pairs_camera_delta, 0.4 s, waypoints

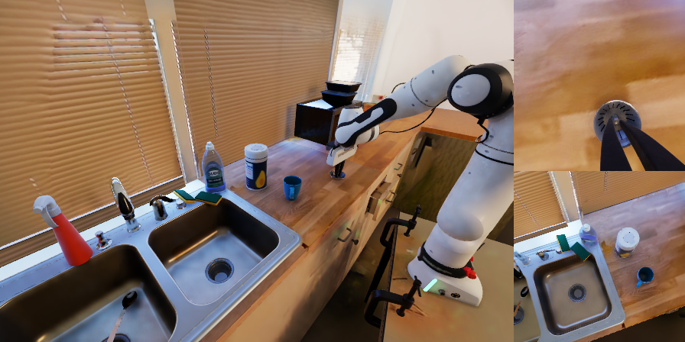R 409 20 1099, 0 85 52, 76 -34 55, 12. Camera 855, -1 -87 -49

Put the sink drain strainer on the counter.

position x=-3 y=+14 z=+3 rotation rx=-0.6 ry=-0.4 rz=+0.8 grip=-12
